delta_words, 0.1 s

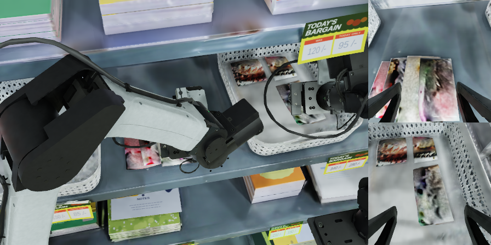R 287 619 559, -7 73 68, 99 -1 11, 93. L -4 637 474, -26 65 71, 96 10 26, 78. Camera 695, 0 79 62, 100 0 0

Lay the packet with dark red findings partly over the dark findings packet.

R left 2 down 14 away 15 tipaway 0 open 1 L left 29 up 31 near 17 tipaway 2 cw 3 tipright 1 open 5
